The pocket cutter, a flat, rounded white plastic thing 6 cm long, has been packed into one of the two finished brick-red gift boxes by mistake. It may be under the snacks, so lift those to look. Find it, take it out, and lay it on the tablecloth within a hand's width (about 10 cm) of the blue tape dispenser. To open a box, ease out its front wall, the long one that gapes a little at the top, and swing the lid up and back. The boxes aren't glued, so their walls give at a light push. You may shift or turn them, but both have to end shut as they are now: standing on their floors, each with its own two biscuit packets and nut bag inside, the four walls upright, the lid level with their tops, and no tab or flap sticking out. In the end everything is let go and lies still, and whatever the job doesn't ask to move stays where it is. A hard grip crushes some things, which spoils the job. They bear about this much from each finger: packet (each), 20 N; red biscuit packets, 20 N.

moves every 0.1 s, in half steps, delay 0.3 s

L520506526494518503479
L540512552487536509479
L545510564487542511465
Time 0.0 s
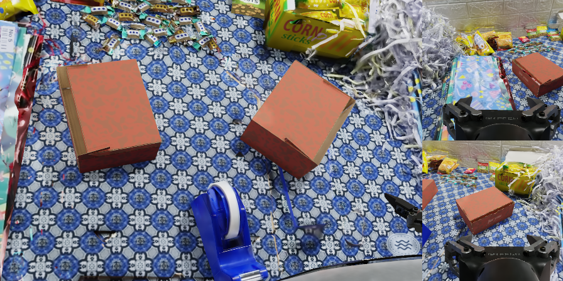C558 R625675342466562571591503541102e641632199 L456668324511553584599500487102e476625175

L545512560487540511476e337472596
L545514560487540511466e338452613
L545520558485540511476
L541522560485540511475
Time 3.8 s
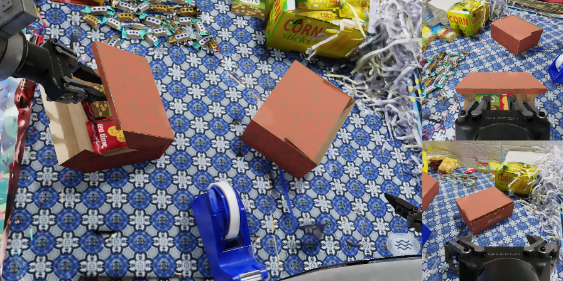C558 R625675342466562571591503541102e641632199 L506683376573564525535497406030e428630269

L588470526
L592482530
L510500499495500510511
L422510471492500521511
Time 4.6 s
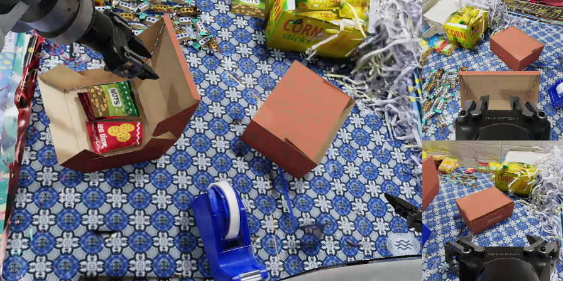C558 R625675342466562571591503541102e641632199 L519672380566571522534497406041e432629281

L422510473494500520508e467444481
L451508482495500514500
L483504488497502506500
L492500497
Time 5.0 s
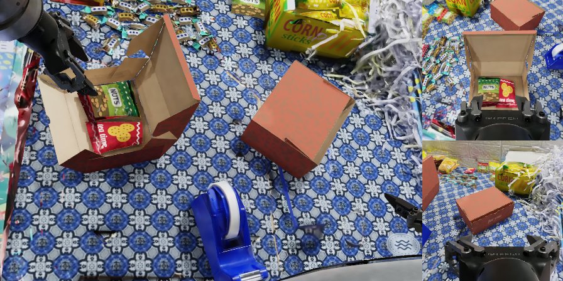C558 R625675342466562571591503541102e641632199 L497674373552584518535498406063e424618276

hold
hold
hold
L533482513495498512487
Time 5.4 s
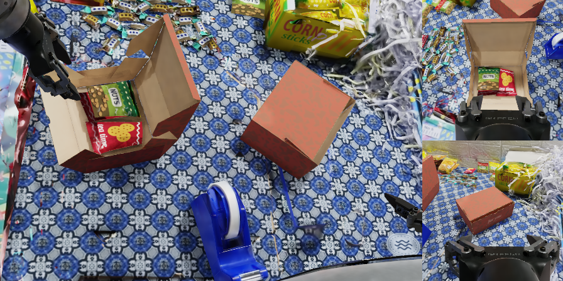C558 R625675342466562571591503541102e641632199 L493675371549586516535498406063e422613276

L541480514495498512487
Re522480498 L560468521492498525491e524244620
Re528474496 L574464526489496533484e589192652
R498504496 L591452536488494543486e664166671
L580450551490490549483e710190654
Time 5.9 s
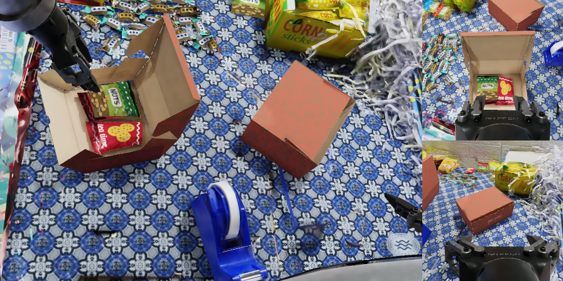C558 R625674342466561571591503541102e641632199 L501672373547587515534498406052e423598285

L562452568496486550490e739238621
Re530474499 L566464578503488536494e708338580
Re534468499 L582484569505496514500e646446553
R500504498 L545542532
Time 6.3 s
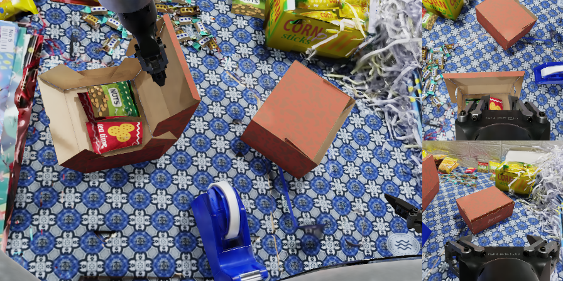C558 R625675342466562571591503541102e644630198 L525666376534594505533493406034e442561309

R500500500 L507578513
L459562484
Re530472501 L438520475e476480480
Re534468501 L434504478e480466472
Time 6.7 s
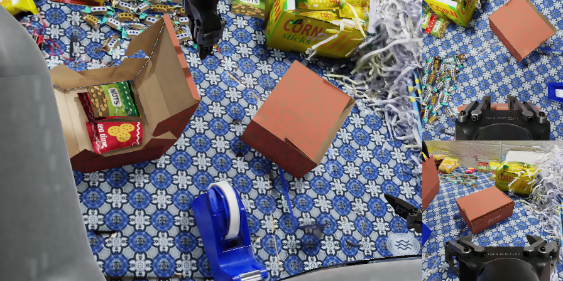C558 R625675342465562571591503542102e648626198 L537667386524597509536499407030e470544320

R500504498 L440510475
L489548489
L537578509
Re530470503 L565596512e561562555
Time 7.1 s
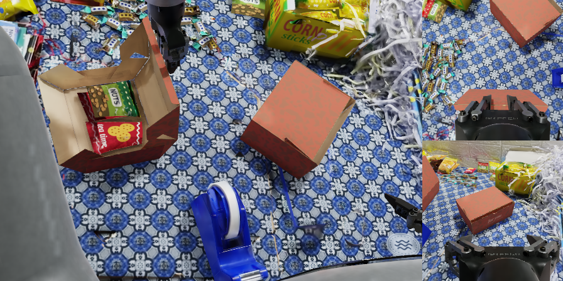C558 R625675342466562571591503542102e651623198 L526673383524597509537499407030e467544320

Re532466503 L562590521e560568549
R498502496 L531590515
L510592505
L492558499
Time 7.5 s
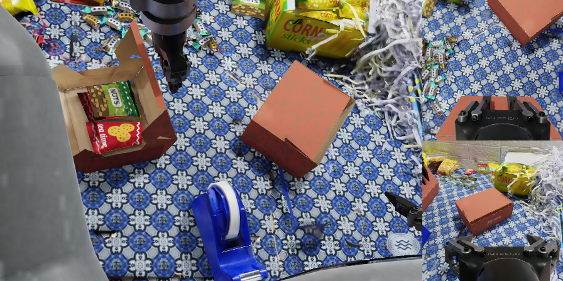C558 R625675342466561571591503541102e653621198 L532688384524597508537499407030e472553325

Re528470504 L486526495
R483498533493484493464e593480568 L490500501503500494500
R467502561483466485464 L492496497505500490500
R464492587486460481460 L492494495505498488500
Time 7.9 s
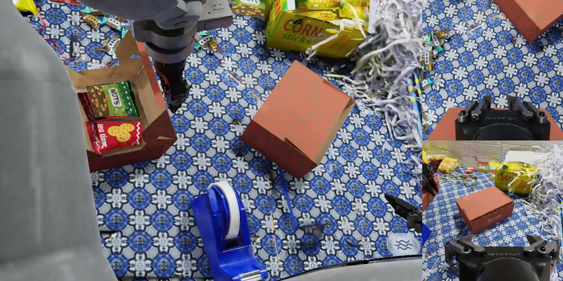C558 R626675342466562571591503541102e657620201 L534703385524597508537498407030e475563330

R464496587485460483460e637446704 L495490494503500486500
R466506587485460483466e619400723 L493490493503500486500
R475520584484462479480 L491490493505500486500e450506480
R477528582484462479493 L489492493505500486500e450510480
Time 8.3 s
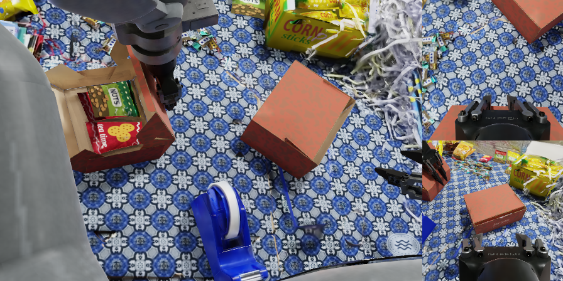C558 R618675353457572554580502560057e678615227 L532701385531594511537499407030e469563328

R483532583484462477500e454194807 L493492491503500486500
R509550559486476475500e430294727 L495494490503500488500
R502556546493488483500e438414643 L495496492503500488500
R499540512497496494500 L495500494
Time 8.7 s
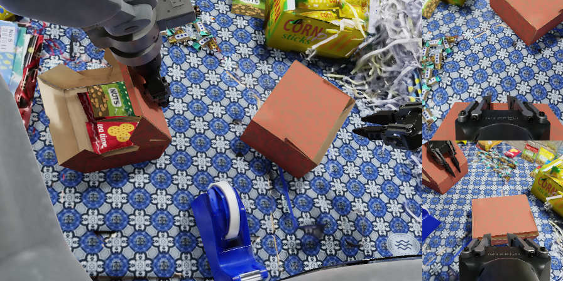C558 R609677368451581534560503580031e694586272 L530699385540590515537499407030e460564324

R504516502 L499504494
R499500506 L503504494
R497500506 L502504496
R497500506 L502504496
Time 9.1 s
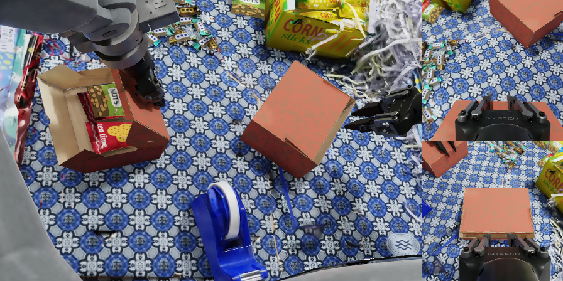C558 R610684374457586526553502585031e685564298 L529698384546587517537499407030e455564321

R497500506 L500504496
L500502496
hold
hold
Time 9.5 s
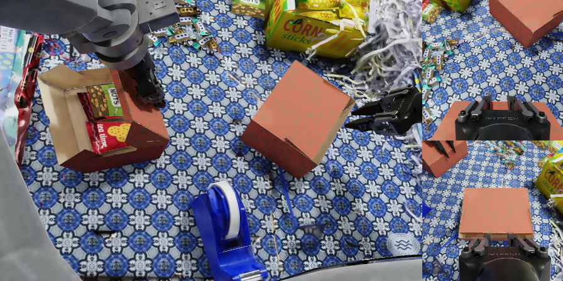C558 R610684375457586526553501585031e685564298 L529698384546587517537499407030e455564321

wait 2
R492526499 L506480503500500498500
R486554497500502502500 L509458507501500494500
R493558489501500506500 L472424498500500498500
R503546490503500510500 L433406482500500504500
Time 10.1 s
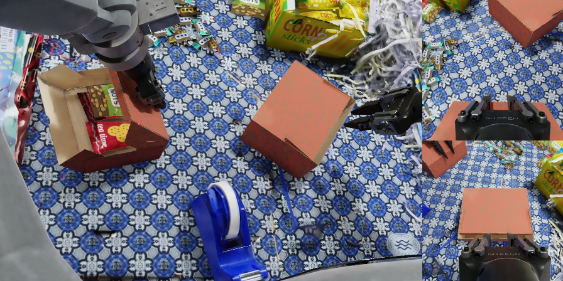C558 R609685375457586527554501584031e685564299 L529698383546587516536498407030e454563321

R513540493511502517500 L414400477499500506500e430442422
R517540491516500523500 L418404469499500506500e431454416
R521546484514502527500 L436490476
R523548484514502527500 L451576482
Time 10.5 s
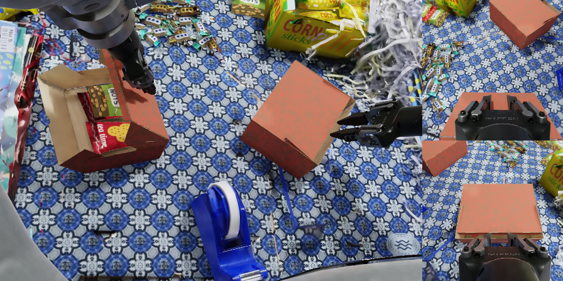C558 R607694375451582530553501584031e684569304 L520683380545588515536497407030e448556314

R494536505507502513500 L468598477
R462526527 L486562497e491548511
R451480528 L503534508e495538510
R481460506 L505528506
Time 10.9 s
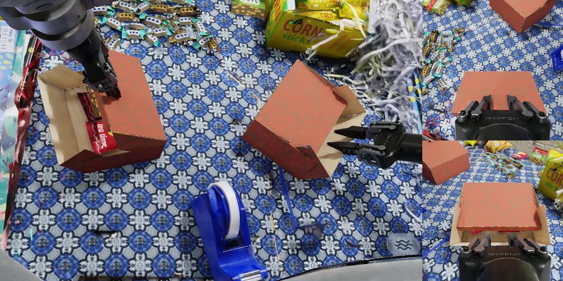C558 R609702374437567539554502584031e685577303 L508685375544589515536498407030e439556306

R488432505e526484452 L505518508
R477414512e527484444 L507512509
R458402526 L466496493
R449404532 L428484478
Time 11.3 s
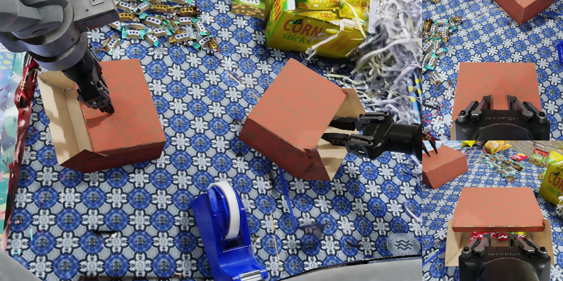C558 R604698377438568538554502584031e684576306 L507694375543589515537498407030e438562307

R439412535 L404480474
R432420538 L412480470e442506427
R426432542 L398510467e442528427
R422442545 L387542464
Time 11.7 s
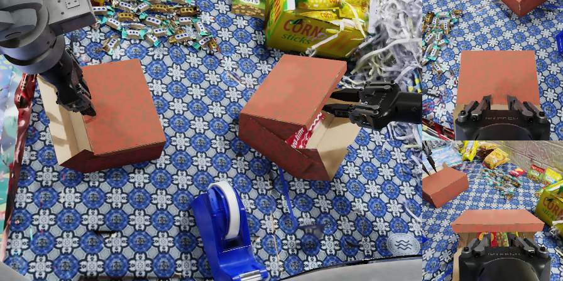C558 R597681382438568539555502584031e686572300 L498694372543589515536498407030e434563302

R416464547 L443576481
R413482553 L504594504
R492508503493498489510 L541550516e515542535
R568520456488498479510 L534502519e503522510
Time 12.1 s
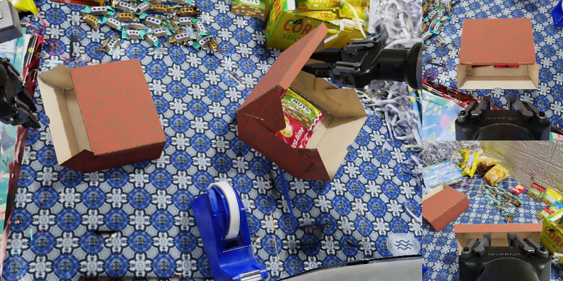C558 R581668392437567539555502584031e681567308 L478699365544589515536498407030e424567291

R604524439486502477519e548500430 L532466523
R596518436486500479514e544506430 L531456515
R594518436486500481520 L531458517
R596518438486500479514 L533466517
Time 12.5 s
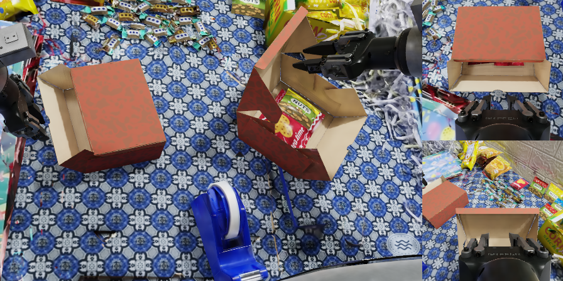C558 R584670390444575534554501584041e678564310 L483707367543589515537498407030e426573296

R568512454489502483509 L529482513
R538504473493502491500 L525490514
R513502485e496480498 L519494512
R504502496e491474507 L515498507
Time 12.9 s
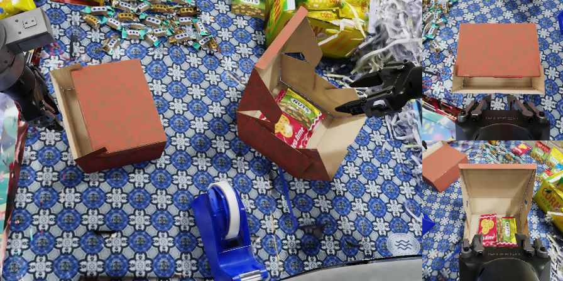C558 R604674378457587526554501584062e685564298 L489701368543589515537498407030e427570296

L510498505e498510500
L506498503e496508498
L502496502
L502496502
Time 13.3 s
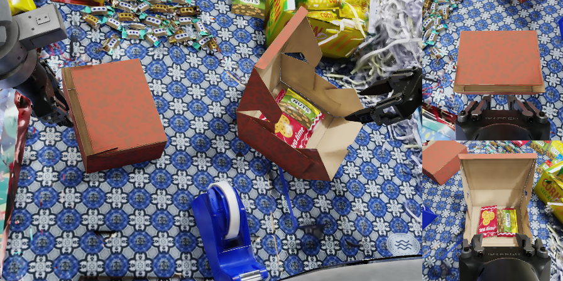C558 R607675375459588524554502584063e686562297 L492700370543589515536498407030e428570298

L502496504
L500496504
L500498504
L500498504
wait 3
L473470492500500496515
L445440483503500492515
L453420490505498488540
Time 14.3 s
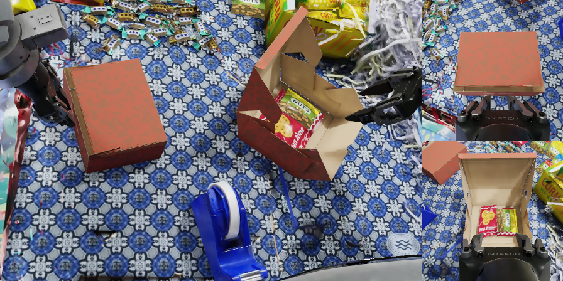C558 R607675375460588524554502584063e685562297 L492700370543589515536498407030e427571296

L483412490505500484540
L498446496505500490540e476506452
L500488498502500498530e490514481
L505504492498502500518
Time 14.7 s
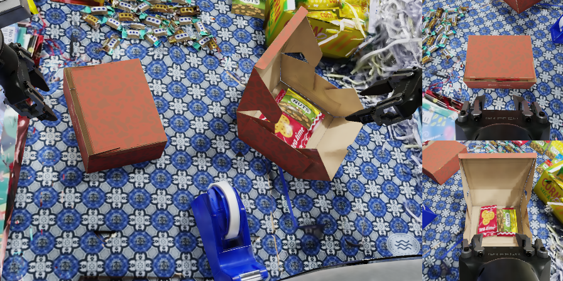C558 R607675375460588524554502584063e685562297 L485687368550585517537497407063e422568286

L501502494498500500508
L500504498
hold
L500502496
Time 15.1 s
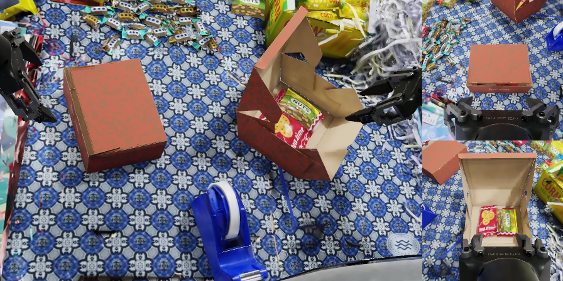C558 R607675375460588524554502584063e685562297 L485682368552583519537498407101e419569281

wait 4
R470532503487500491500
R437562505471502481500
R425580506468498477500
R433586506470498479500e357488646
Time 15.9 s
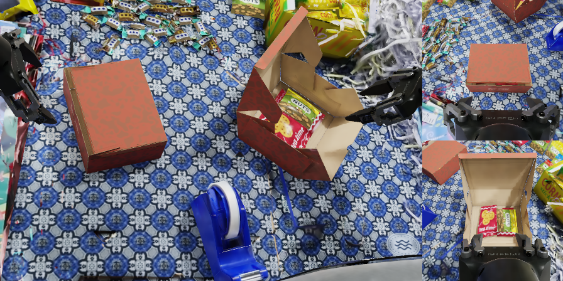C558 R606676376460589523555503583063e683561300 L485682368552583518537498407101e419569281

R449592508483498487500e382510608
R465596509497498494500
R484574497
R490544495
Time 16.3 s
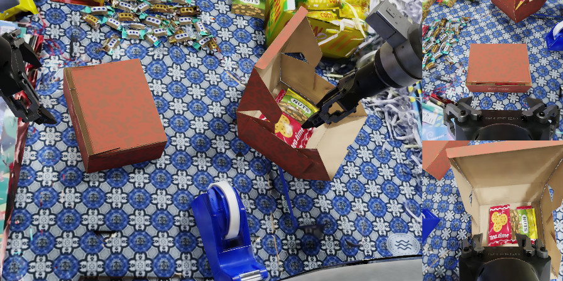C558 R591691377472596504557513581063e661557327 L485682368552583518537497407101e419569281

R494518503e470496518
R496512500e469488515
R502504500
hold
